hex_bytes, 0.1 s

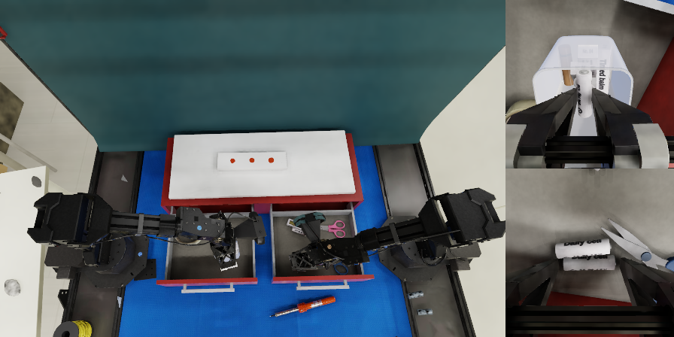R 181 989 129, 0 100 3, 97 -1 22, 61. L -89 930 162, 0 100 0, 27 0 -96, 12. Camera 1012, 0 91 41, 100 0 0

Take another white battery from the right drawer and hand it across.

80080080080080080005D8047FB815800800800E60
